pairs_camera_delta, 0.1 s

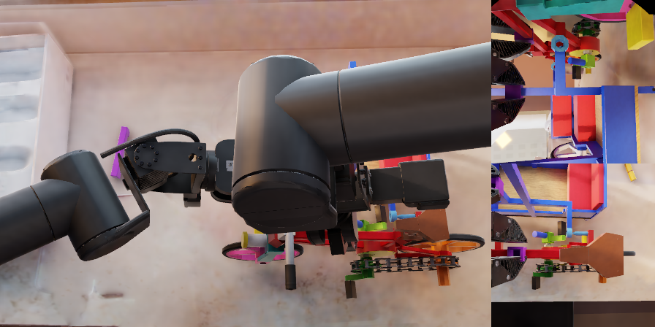R 139 97 724, 31 30 90, 2 95 -32, 18. L 109 17 747, 98 5 18, -2 -95 32, 18. Camera 909, -6 -33 -94

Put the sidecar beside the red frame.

R: grip=-18 | L: position x=+0 y=+1 z=+2 rotation rx=-0.1 ry=-0.1 rz=+0.1 grip=-18
